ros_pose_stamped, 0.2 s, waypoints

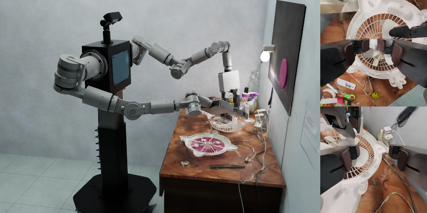R 771 235 109, 51 70 -49, 86 -39 34, 101. L 726 329 94, 20 -13 -97, -57 -82 0, 21. Camera 947 -1678 862, -32 88 -34, 94 34 0
right_pose: {position: {x: 0.7713, y: 0.2346, z: 0.1090}, orientation: {x: -0.676, y: -0.536, z: -0.487, w: 0.134}}
right_gripper: {position: 0.1010}
left_pose: {position: {x: 0.7256, y: 0.3289, z: 0.0941}, orientation: {x: 0.947, y: -0.297, z: 0.116, w: 0.035}}
left_gripper: {position: 0.0214}

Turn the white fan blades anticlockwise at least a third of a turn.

right_pose: {position: {x: 0.7692, y: 0.2351, z: 0.1054}, orientation: {x: -0.678, y: -0.532, z: -0.487, w: 0.140}}
left_pose: {position: {x: 0.7221, y: 0.3250, z: 0.0942}, orientation: {x: 0.948, y: -0.298, z: 0.109, w: 0.036}}
left_gripper: {position: 0.0209}
